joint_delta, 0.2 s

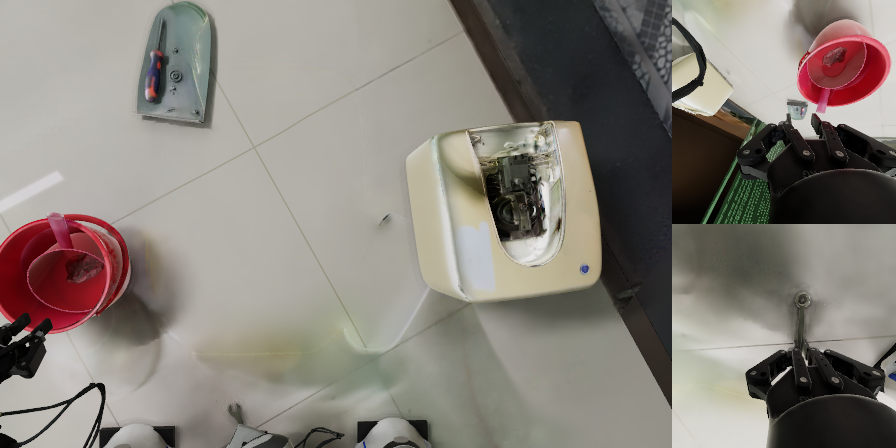R joints 15 15 58 -160 -47 162 94, 37 49 22, 0 0 -100, -41 91 0, 11. L joints 36 -55 -5 -157 -45 114 54, 366 361 400, 54 -35 -76, 20 94 -29, 40. Camera 500 -78 1336, 3 -7 -100, 0 -100 7

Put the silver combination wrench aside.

R530513464508469502525489 L500500500500500500500501
